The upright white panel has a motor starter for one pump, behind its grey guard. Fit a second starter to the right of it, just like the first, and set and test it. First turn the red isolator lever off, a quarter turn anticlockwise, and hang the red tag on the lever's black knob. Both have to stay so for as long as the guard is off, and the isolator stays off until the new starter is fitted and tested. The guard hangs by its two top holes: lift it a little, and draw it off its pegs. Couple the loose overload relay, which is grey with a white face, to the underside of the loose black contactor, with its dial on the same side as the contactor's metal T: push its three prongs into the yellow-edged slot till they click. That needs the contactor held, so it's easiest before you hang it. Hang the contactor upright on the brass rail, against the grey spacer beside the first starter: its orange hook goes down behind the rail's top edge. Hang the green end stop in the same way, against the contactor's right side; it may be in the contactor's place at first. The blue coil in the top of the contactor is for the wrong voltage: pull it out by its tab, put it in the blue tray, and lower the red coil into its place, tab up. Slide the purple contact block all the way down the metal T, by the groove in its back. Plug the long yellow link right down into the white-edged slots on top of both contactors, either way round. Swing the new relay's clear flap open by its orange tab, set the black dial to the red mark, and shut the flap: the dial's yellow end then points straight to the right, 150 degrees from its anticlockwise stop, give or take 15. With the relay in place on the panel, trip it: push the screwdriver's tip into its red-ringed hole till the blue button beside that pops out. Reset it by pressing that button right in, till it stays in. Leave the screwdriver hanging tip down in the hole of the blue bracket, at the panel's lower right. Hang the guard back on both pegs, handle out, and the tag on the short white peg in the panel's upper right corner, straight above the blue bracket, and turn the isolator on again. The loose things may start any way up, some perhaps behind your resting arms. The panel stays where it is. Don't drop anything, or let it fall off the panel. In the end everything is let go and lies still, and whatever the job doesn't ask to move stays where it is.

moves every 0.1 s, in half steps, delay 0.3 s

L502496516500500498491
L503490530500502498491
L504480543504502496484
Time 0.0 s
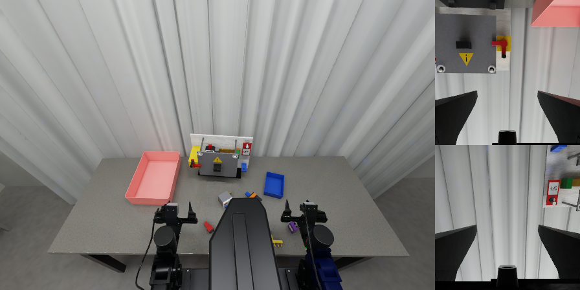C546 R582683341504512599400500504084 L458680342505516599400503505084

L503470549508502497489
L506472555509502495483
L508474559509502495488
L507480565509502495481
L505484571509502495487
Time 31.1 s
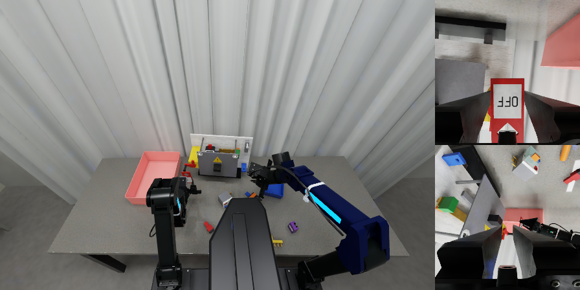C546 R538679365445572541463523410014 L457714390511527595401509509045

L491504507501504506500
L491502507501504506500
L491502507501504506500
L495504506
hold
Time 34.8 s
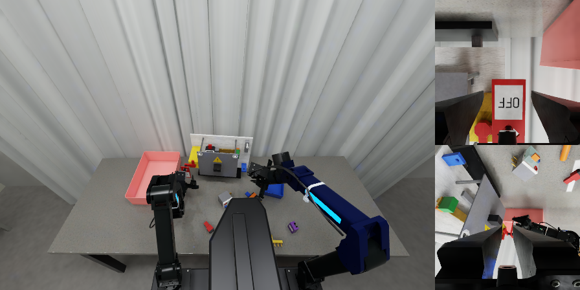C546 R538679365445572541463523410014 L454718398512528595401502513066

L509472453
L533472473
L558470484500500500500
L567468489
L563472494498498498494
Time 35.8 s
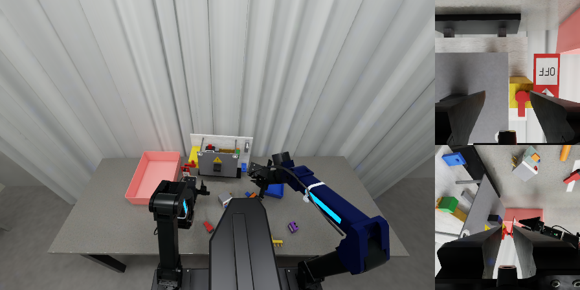C546 R538679365445572541463523410014 L473706386513527595401500514061

L563470510
L546480507
L536484506
L531482509
L531480509
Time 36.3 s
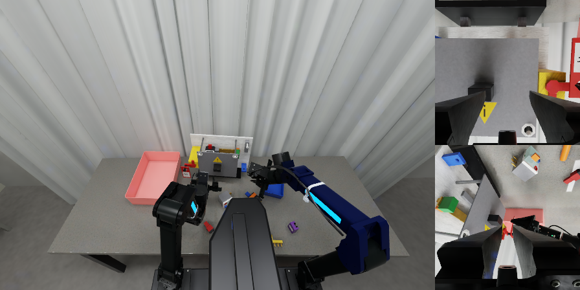C546 R538679365445572541463523410014 L487701388514526595401502514061

L525486507
L518488506
L514490505
L512490505
L512490503
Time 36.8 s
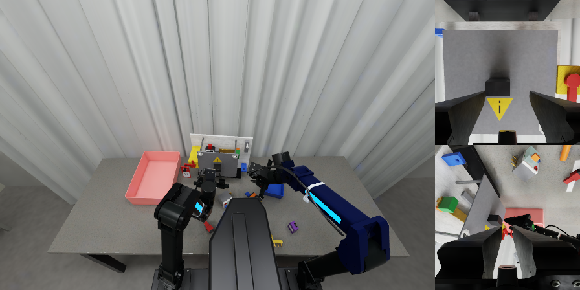C546 R538679365445572541463523410014 L493698389513527595401501513061

L512490503
L514488503
L508490505
L504492502
L500494502
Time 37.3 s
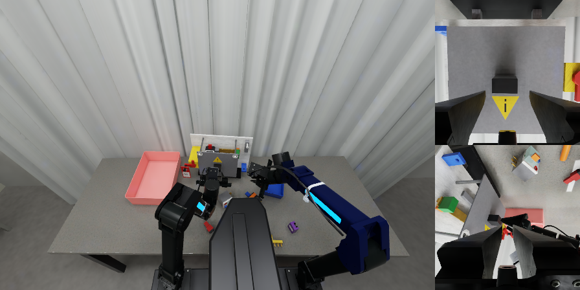C546 R538679365445572541463523410014 L496696390512527595401501513061

L498494502
L500494502
L500496500
L500496500
hold
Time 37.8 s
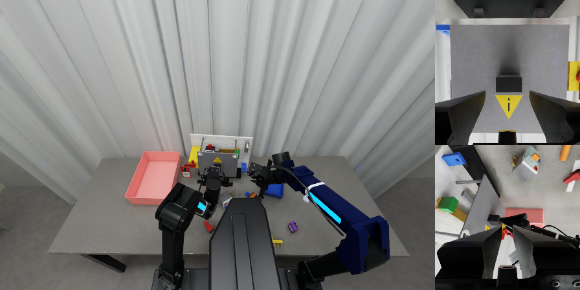C546 R538679365445572541463523410014 L497696390513527595401501513061

hold
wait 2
L500504516
L501508530502500498500
L501512528
L502510522
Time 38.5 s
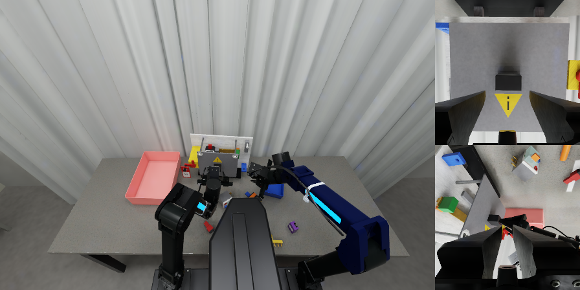C546 R538679365445572541463523410014 L497695392512526596401502512061

L504504521
L502506520
L502508516
L503508514
L503506514
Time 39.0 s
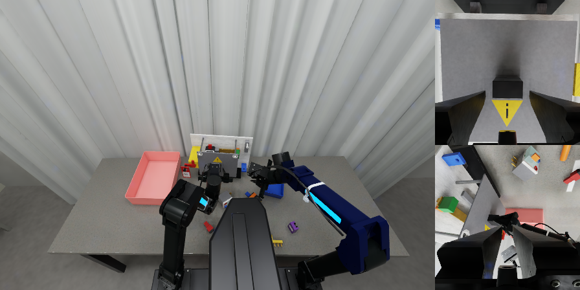C546 R538679365445572541463523410014 L498697397512526596401503511061

L501508514
L501510512
L501510506498500502460
L502508502498500502460
L500506500498502502460
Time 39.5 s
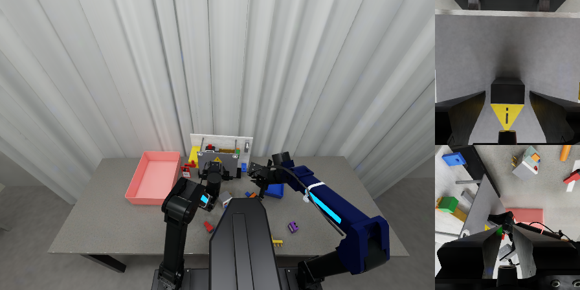C546 R538679365445572541463523410014 L498697400512525596401503511061

L500506500498502502461
L500506500498502502461
L500506500498502502461
L500506500
L500506500
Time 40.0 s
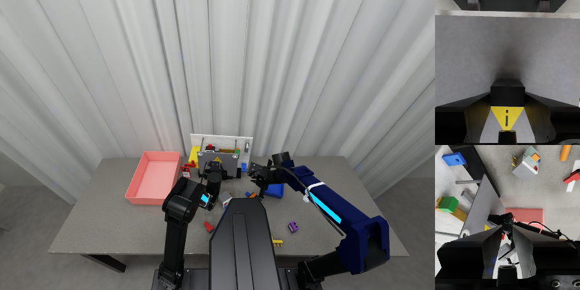C546 R538679365445572541463523410014 L498697401512526596401503511040

L500506500
L500506500
L500504500
L500506500
L500506500
L500506500
L500504500
L502504500
L500506500
L500506498
L500504500
L500500498
L502498496
L502494496
L500490496
L502492496
L502492498
L502492498
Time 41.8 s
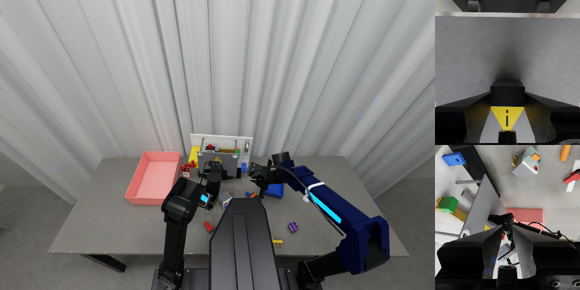C546 R538679365445572541463523410014 L498697400512528595401502512040

L502492498
L502492498
L502492498
L500492498
L500492500
L500492502
L500492502
L500492502
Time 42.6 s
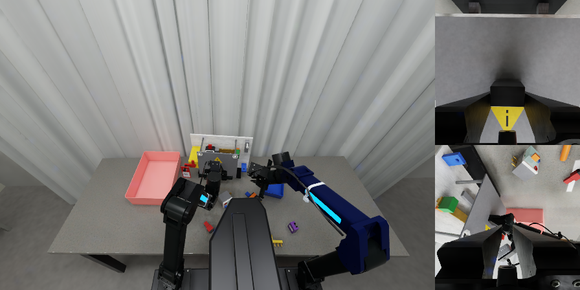C546 R538679365445572541463523410014 L498697400512528595401502512040

L500494502
L500494502
L500494502
L500494502
L500494502
L500494502
L500494502
L500496502
L500496502
L500496500
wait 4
L500498498
L500496498
L500496496
L499500492
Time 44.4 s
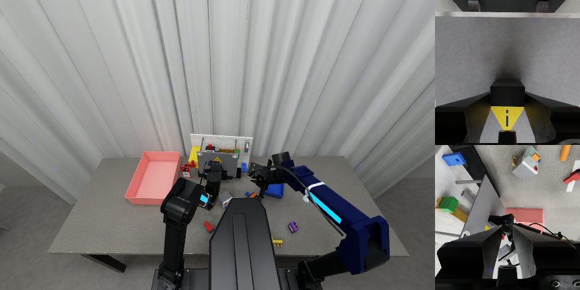C546 R538679365445572541463523410014 L498696400512527596401502512040

L499504490
L499504490
L501504492
L503504494
L502504496
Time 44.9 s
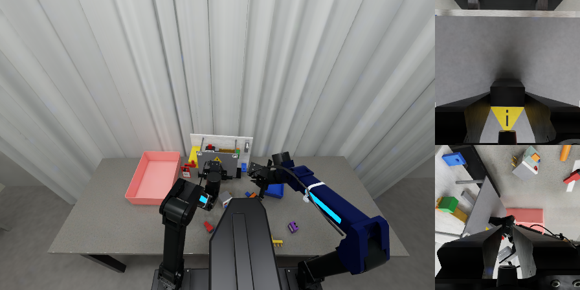C546 R538679365445572541463523410014 L497696399511526596401502511040

L502504496
L502504496
L502504496
L502504498
L502504498
hold
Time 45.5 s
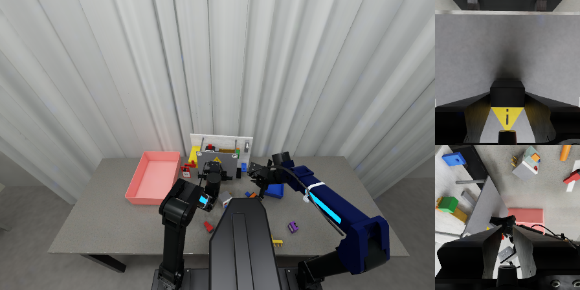C546 R538679365445572541463523410014 L497696398511527596401502511040

hold
hold
L504502498
L504502498
L506502497
L506502497
L506502497
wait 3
L498496500
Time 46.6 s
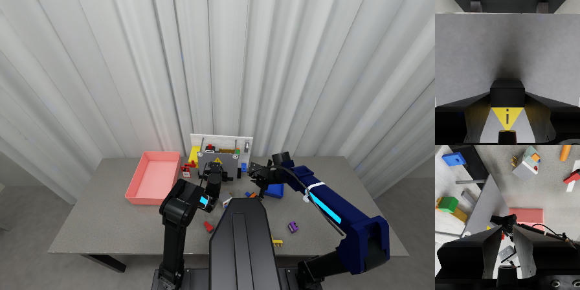C546 R538679365445572541463523410014 L498696398512527596401502512040

L496494498
L496496498
hold
L496498502
L496498502
L498498502
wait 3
L498498500
L498496500
L496496498
L496496498
L498496498
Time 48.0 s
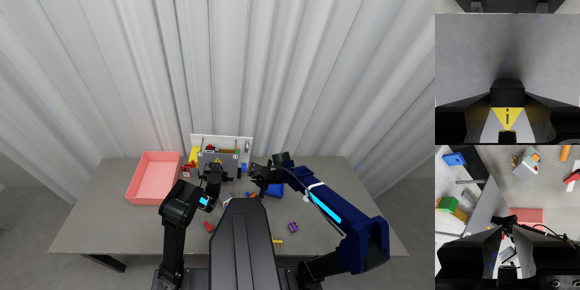C546 R538679365445572541463523410014 L498696397512527595401502512040

hold
hold
hold
L497502490
L496504481
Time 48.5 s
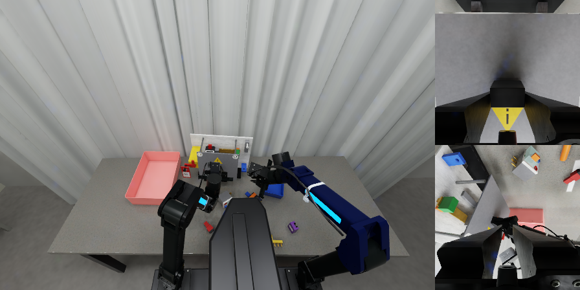C546 R538679365445572541463523410014 L498695396512527595401502512040

L495502467
L494498459
L473496451497494506490
L453498449491490513490
L455500463491488511490
L449508465486490515490
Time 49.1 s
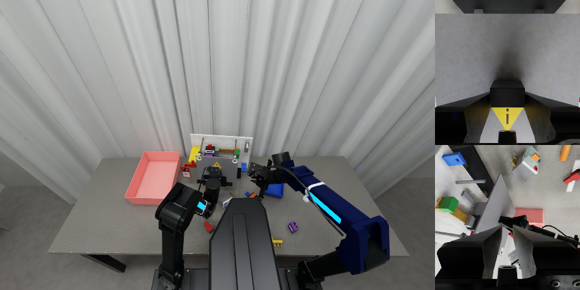C546 R538679365445572541463523410014 L495696387512529595401501512040

L440512460482490518490
L430512455480488522490
L451512467486490517490
L451514467484492516490
L442514462480490516490
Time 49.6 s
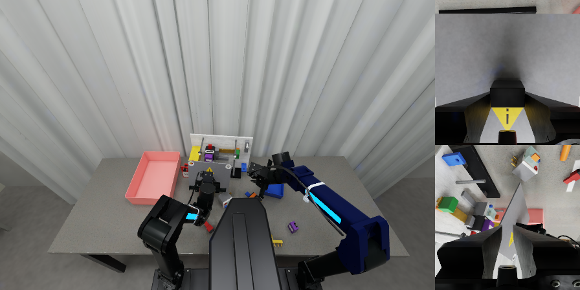C546 R538679365445572541463523410014 L484696378502539592401492506040

L428514454478488518490
L449516467482492514490
L449518467480492514490
L442516462478492514490
L428516454476490518490
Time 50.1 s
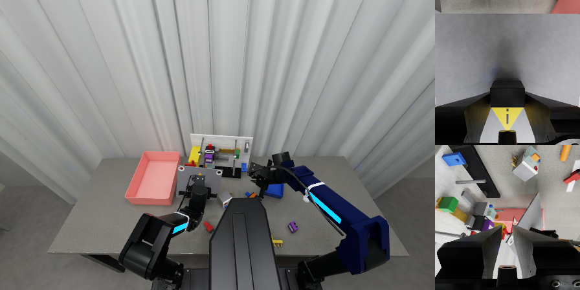C546 R538679365445572541463523410014 L471698369491551586402481501040

L451516467481494512490
L453520467479496512490
L445520464477494510490
L430520457474492513490
L453518467479494510490
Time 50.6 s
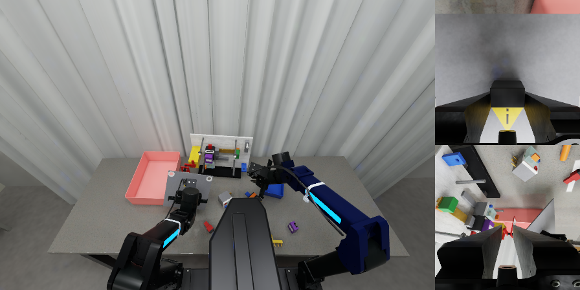C546 R538679365445572541463523410014 L458701362482561577404473499040

L453520469479496508490
L443520466475494508490
L430520461473492509490
L455516471479496506490
L456518473478498504490
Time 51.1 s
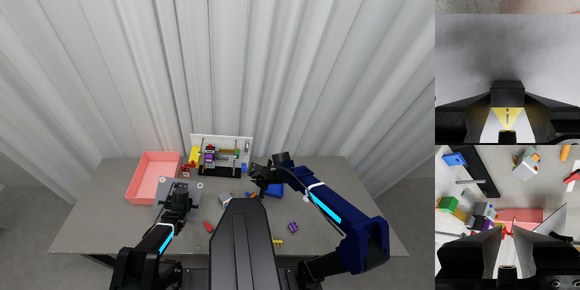C546 R538679365445572541463523410014 L446704354474571566406467498040

L447520472476496504490
L431526465471494505490
L457522471478498504490
L458522474478498500490
L448526475474498497490
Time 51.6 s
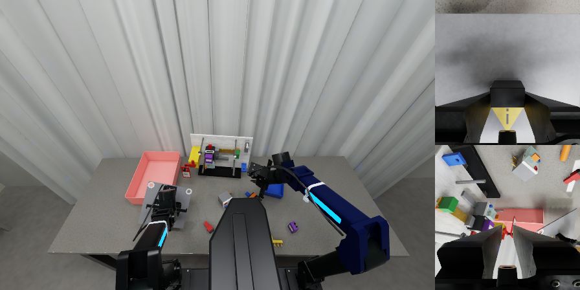C546 R538679365445572541463523410014 L431709347468581549407463499040

L431532467468494499490
L458524476478498500490
L462526476478498496490
L452532477475498493490
L437538469469494493490
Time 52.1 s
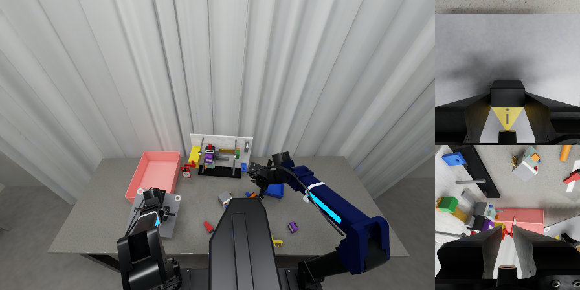C546 R538679365445572541463523410014 L419714342467588534407464501040

L462526476477498494490
L464528478479498492490
L456536477475498487490
L442544474469494485490
L444548476470494483490
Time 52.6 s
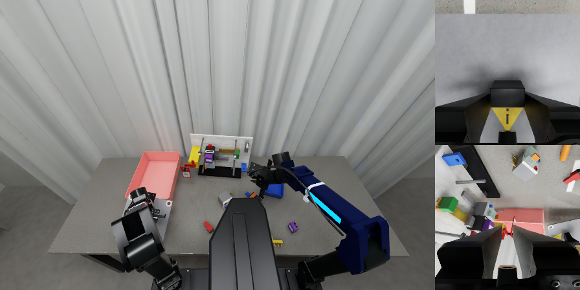C546 R538679365445572541463523410014 L409720339470593520405468503040

L446550476470496481490
L450550477470496479490
L452550479472494475490
L456554481473494473490
L466550482475496473490
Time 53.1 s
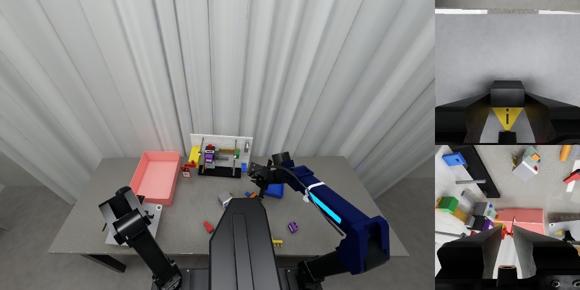C546 R538679365445572541463523410014 L392729337478598501402478503040

L478548484479496474490
L487544485482496476490
L493542485484496478490
L502534484486498480490
L512530483488500483490
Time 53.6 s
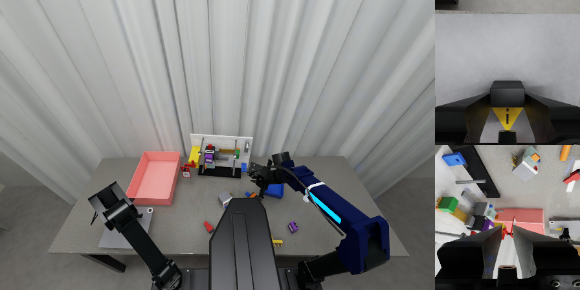C546 R538679365445572541463523410014 L379741338492599487400492499040

L516528482489500485490
L520526482491500487490
L520522482493500489490
L518520484493500491490
L516522484493500491490
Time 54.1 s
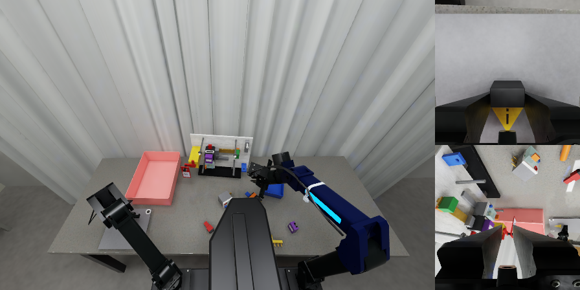C546 R538679365445572541463523410014 L378746338497599484400497499040

L518524484493500489490
L518522484493500491490
L518516484493500491490
L518514484495500491490
L518514484493500491490
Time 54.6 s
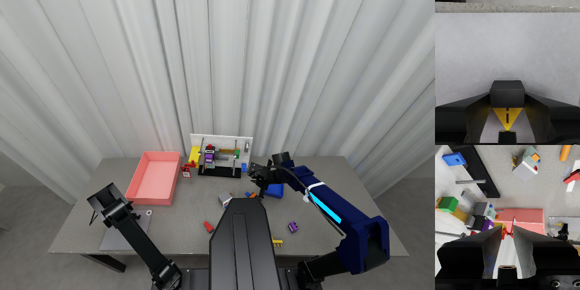C546 R538679365445572541463523410014 L377748338498599484400497499040

L518514484493500491490
L518514484493500491490
L518512484495500493490
L514510485494500495490
L509506489
L509506489
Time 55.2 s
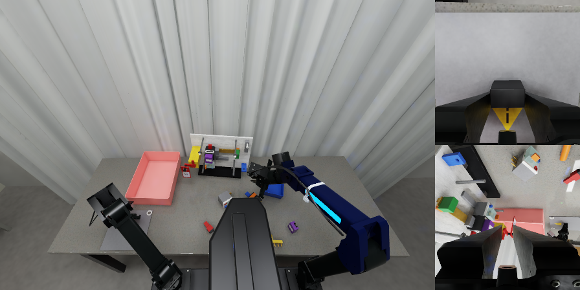C546 R538679365445572541463523410014 L378749338499599484400499499040

L509506489
L509506491
L509506491
L509506489
L509506489
L509506489
L509506491
L509506491
L509506489496500498516
L509506489496500496516
L509506491496500496514
L504498500
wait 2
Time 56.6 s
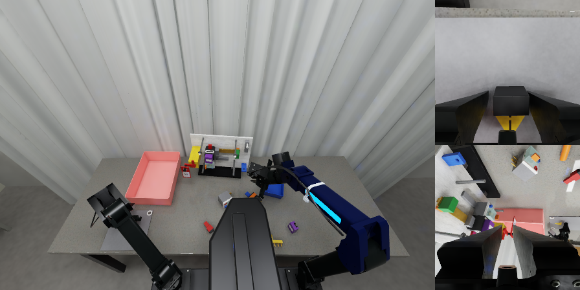C546 R538679365445572541463523410014 L379750336500598481400500499054

hold
hold
hold
hold
hold
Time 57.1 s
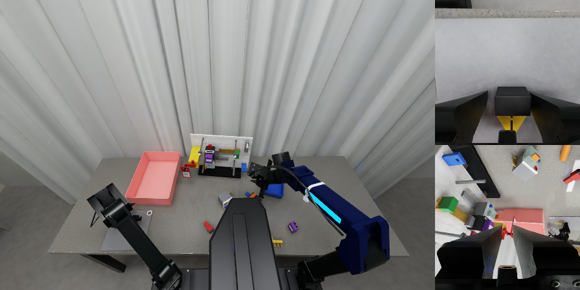C546 R538679365445572541463523410014 L380750336501598481400501499054

R508502483 L500478502
R516502465 L499458506
R523500452 L507434511500498502500
R523500448 L517424514500498504500
R518502458 L519440510
R511502471 L541464508501494506507
R508502477 L562478504501490510507
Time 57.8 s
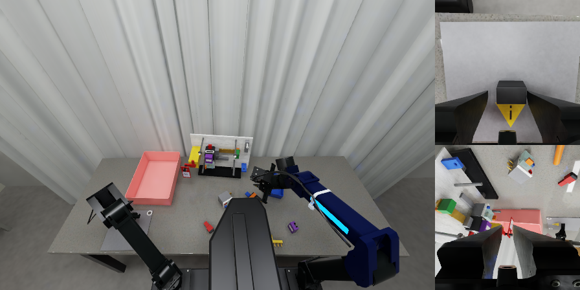C546 R542679357445572542463524410014 L380740337501598482400501498054

R508500479 L570476507503488514500
R503500486 L567478517506488517506
R501502492 L565482517507486515506
R500502496 L565486517507486515500
L547488513507490513500
